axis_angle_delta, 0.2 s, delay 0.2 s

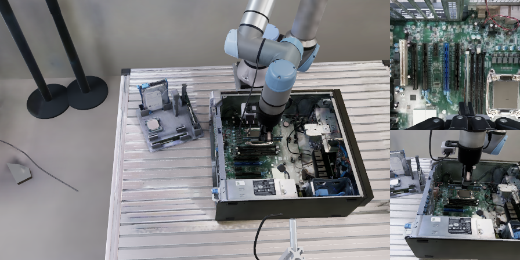R 406 -54 155, 0 0 -100, -100 4 0, 2. Camera 1026 -316 1158, -55 3 -83, 6 100 0

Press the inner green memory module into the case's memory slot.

position: -0.8 0.5 -8.9; rotation: 0.41 0.91 -0.02 0.1; gripper: 0.0
